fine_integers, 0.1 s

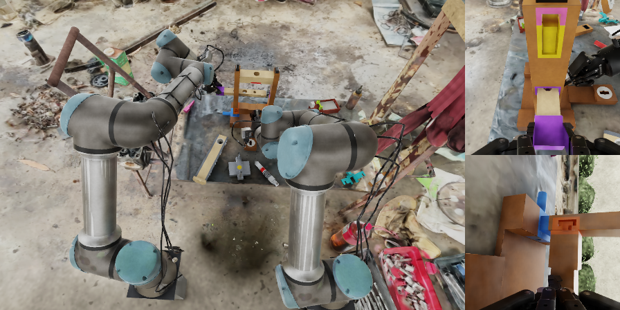R 706 -23 66, 90 23 -38, 37 7 93, 0. L 746 140 185, 1 -63 -77, -100 -1 -1, 36. Camera -135 47 1015, 54 1 -84, 6 -100 2
70635,-2331,6635,13503,16908,11592,46,74581,13952,18508,18330,-18278,6663,3642

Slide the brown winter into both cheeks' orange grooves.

70634,-2322,6654,13487,16891,11604,0,74588,13531,18408,18339,-18281,6626,27
